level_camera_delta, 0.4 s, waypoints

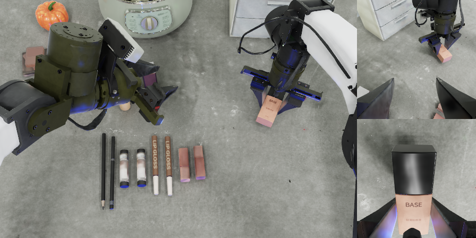R 203 667 394, -6 99 -14, 90 -1 -44, 36. L -28 479 336, 67 54 50, 60 0 -80, 49. Camera 703, 0 88 48, 100 0 0

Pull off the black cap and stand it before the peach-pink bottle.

R500491498499500500465 L500500500500500500501
